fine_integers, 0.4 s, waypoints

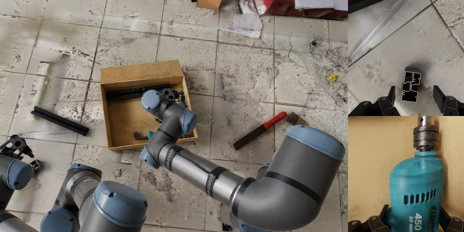R 392 -79 32, -2 -35 -94, -6 -93 35, 79. L 208 522 93, 0 0 -100, -67 -74 0, 65. Camera 151 2 1069, 25 -6 -97, -1 -100 6
39172,-7933,3151,27782,-889,-148,7862,20788,52217,9289,-29278,11336,-8,6502

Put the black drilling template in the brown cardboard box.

39323,-6357,9167,27785,-891,-140,8760,20769,52219,9286,-29285,11328,-10,6547
